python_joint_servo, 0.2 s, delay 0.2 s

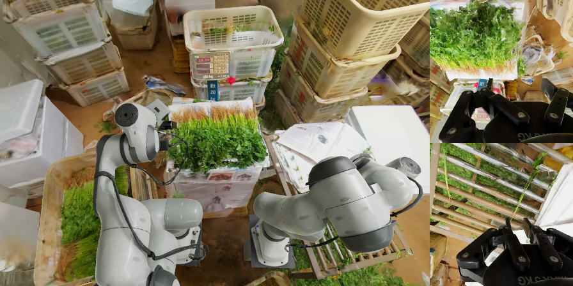R joints -25 -12 -46 -151 -15 142 -3, 142 -619 189, -1 -1 -100, 82 57 -1, 28. L joints 2 -63 10 -160 4 125 7, 348 280 441, 47 -2 -88, -1 100 -3, 88. Camera -183 29 1231, 50 2 -87, 2 -100 -2
right.servo_j([-0.440, -0.210, -0.809, -2.634, -0.263, 2.471, -0.056])
right.gripper.move(0.028)
left.servo_j([0.038, -1.094, 0.168, -2.788, 0.066, 2.180, 0.124])
left.gripper.move(0.088)

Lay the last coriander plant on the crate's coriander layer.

right.servo_j([-0.479, -0.010, -1.000, -2.548, -0.024, 2.540, -0.375])
